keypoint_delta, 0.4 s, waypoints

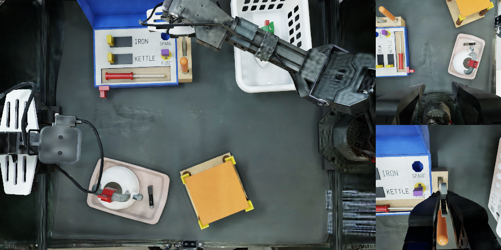R -17 711 265, 0 99 17, 100 -1 4, 7. L -229 516 -6, 26 97 -1, 0 -1 -100, 40. Camera 857, -1 100 4, 100 1 0

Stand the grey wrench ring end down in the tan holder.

R500500499478501499523501501 L500500500500499496500499505
